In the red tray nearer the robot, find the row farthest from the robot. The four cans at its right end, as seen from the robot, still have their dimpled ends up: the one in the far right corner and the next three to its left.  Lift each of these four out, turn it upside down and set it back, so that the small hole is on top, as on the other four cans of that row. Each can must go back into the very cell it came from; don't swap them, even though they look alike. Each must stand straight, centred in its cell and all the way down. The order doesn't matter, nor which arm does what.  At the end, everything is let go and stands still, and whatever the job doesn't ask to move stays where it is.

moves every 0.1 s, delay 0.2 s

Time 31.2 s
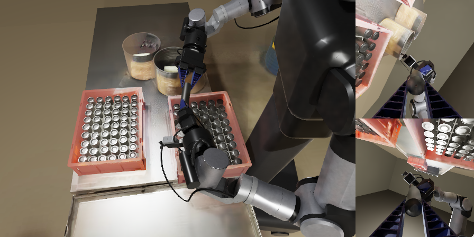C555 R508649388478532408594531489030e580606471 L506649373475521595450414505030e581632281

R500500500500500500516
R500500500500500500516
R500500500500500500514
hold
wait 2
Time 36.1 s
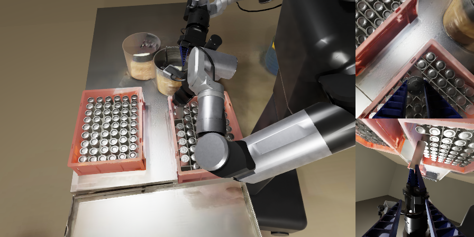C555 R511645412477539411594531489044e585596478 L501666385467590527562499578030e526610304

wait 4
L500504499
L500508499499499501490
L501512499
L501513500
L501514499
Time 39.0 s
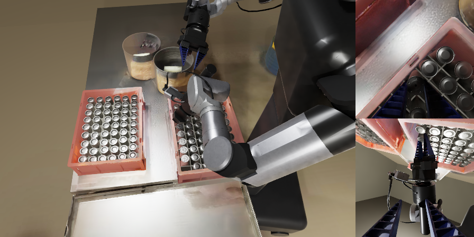C555 R511645412477539411594531489044e585596478 L500692384465590525561501579029e532617304

L501502500
hold
hold
hold
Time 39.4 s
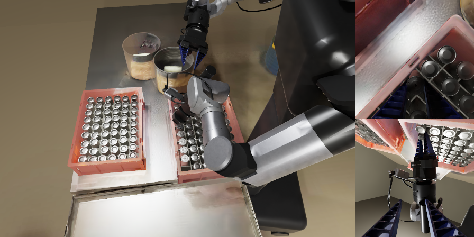C555 R511645412477539411594531489044e585596478 L500693384465590525561501579030e533618304

hold
hold
L501501500500500501514
L501500500500500501506
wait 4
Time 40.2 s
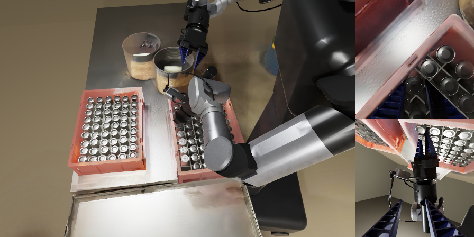C555 R511645412477539411594531489044e585596478 L501693384465590525561502579035e533618304

hold
L501498499
L502495499
L504489497
L505485496
L505483499501500500509
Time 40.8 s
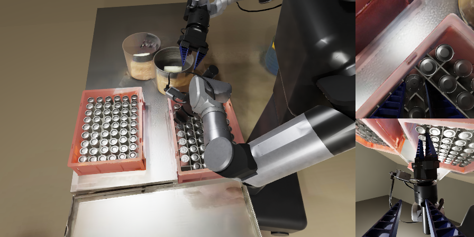C555 R511645412477539411594531489044e585596478 L502691383465590525561502579035e532618304

L504483501501500501509
L502487509503499502506
L499492516504499504500
L498499518504500503500
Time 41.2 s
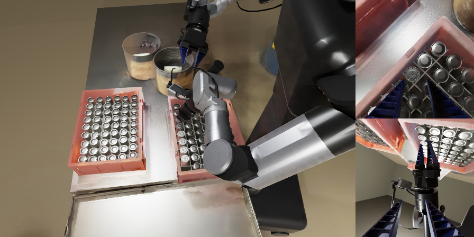C555 R511645412477539411594531489044e585596478 L503685384463589526560501580043e532617303

L498506515503500502500
L495511509
L495514506
L494513503
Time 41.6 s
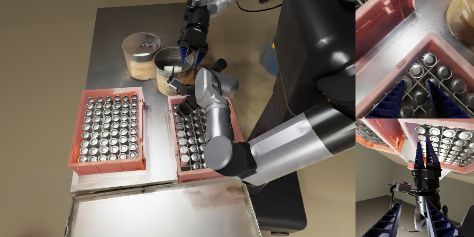C555 R511645412477539411594531489044e585596478 L502686390460587530560500580044e533618306

L495511503
L496509503
L498506502e495496503
L498504501500500500490e495495503
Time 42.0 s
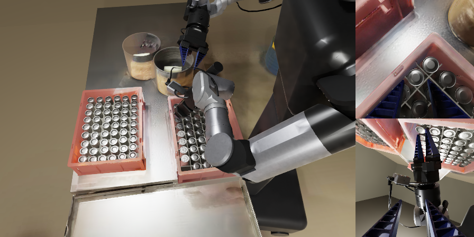C555 R511645412477539411594531489044e585596478 L500691392460587530560500580044e533618308

L497504501500500500490
L496505500499500500493
L498505501
L498504503
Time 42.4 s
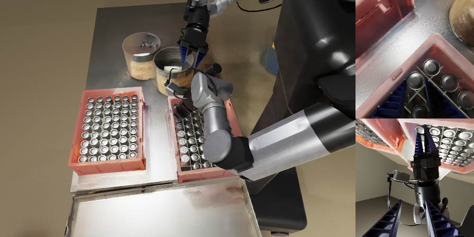C555 R511645412477539411594531489044e585596478 L499693392460587530560500580034e533618309

L498505502
L499503502
hold
Le496496500
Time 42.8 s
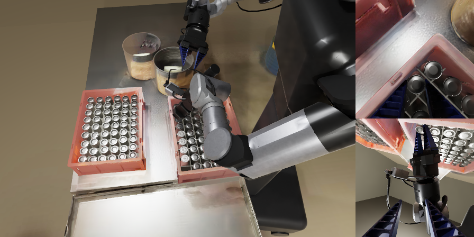C555 R511645412477539411594531489044e585596478 L499694393460587529560500580034e532617310

Le496496500
hold
hold
hold
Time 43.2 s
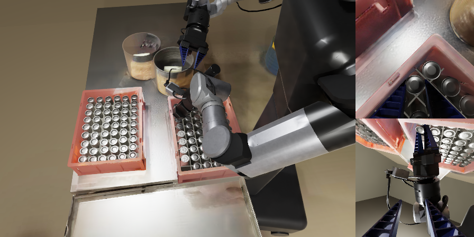C555 R511645412477539411594531489044e585596478 L499694393460587530560500580034e532617310

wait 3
L500500499500500500466
L500500499500500500466
L500500500500500500471
L500500500500500500471
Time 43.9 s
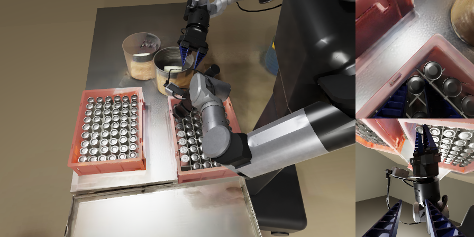C555 R511645412477539411594531489044e585596478 L499694393460587530560500580029e531617310

L500500500500500500471
L500491500
L500482500
L499471501
L499465501
L499462501
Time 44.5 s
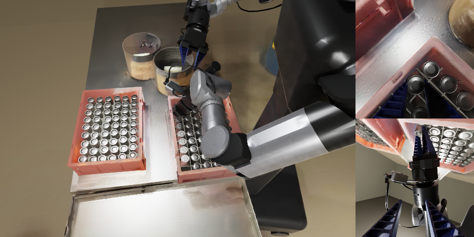C555 R511645412477539411594531489044e585596478 L499688393460587529560500580029e530615309

L499461501
L499473502
L499473501502499500490
L500469499503498498490
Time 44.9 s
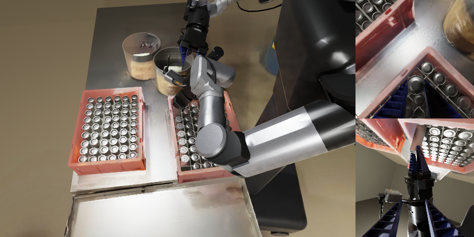C555 R511645412477539411594531489044e585596478 L499674392460587529560500580029e526610308

L497467498507497496490
L496473495509495494490
L496480492512493492490
L497484492514492491490
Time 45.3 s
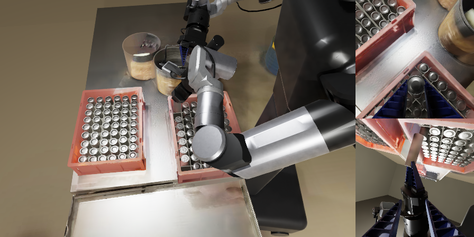C555 R511645412477539411594531489044e585596478 L498664391464587534556491583029e525608303

R500500498 L497488489514491490490
R500500497 L497488490514491490490
R500501495 L497489489514491490490
R500502494 L498490489515491490490
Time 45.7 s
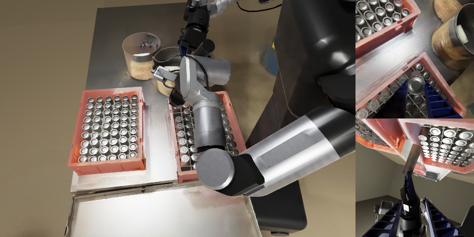C555 R510645412477539411594531489044e585596478 L497658387471583547543467584029e528610292

R500502492501500499500 L499491489514491490490
R500501492 L499492489514491490490
R500501491 L499492490514491490490
R500502490 L500493489514490489490
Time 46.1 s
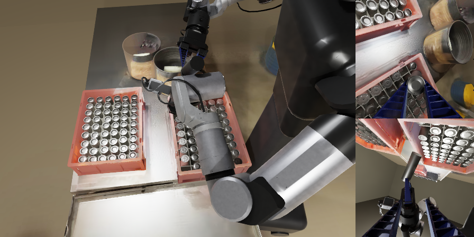C555 R510645410477541412595530489044e585596478 L497655382477575562523443579029e535613280

R500502488 L501493490514491489490
R499502487 L501495490514491490490
R499501486 L501496490514491490490e528512486
R499501485 L503496490514491490490e529512488
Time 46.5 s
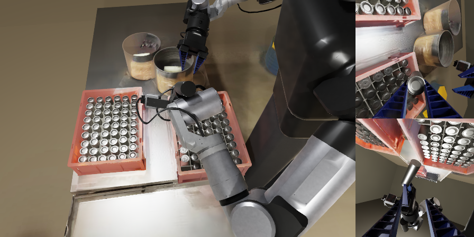C555 R510646406477541412595530489044e585597477 L497652379479566572506427569029e543616273

R499502486 L503496492514490490490
R500502486 L504497492514491490490
R500502488 L505497492514491490490
R500501488 L504498492513490489490
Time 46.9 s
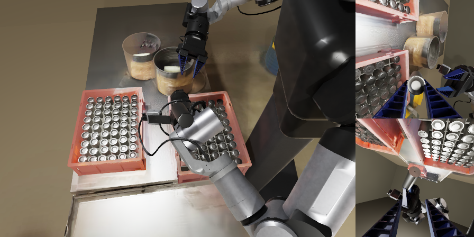C555 R509647401477541412595530489044e584598476 L500650376478552583484414549029e556620268

R499501490 L506499494513491489490
R499501490 L506498495514491490490
R500501492 L506499495513491491490
R500500493 L505499496511493492490
